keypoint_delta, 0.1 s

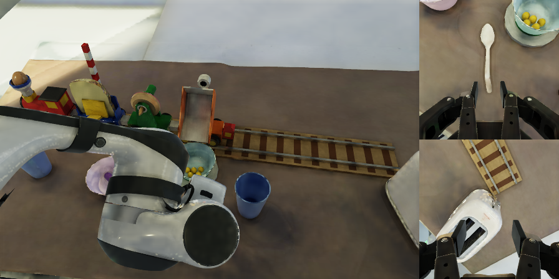R 462 365 434, 0 100 0, 63 0 77, 56. L -79 636 273, -21 88 42, 89 0 45, 37. Camera 705, -2 77 63, 100 3 0

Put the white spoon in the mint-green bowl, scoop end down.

R500500500497500496503500503 L497499501494500499502500503
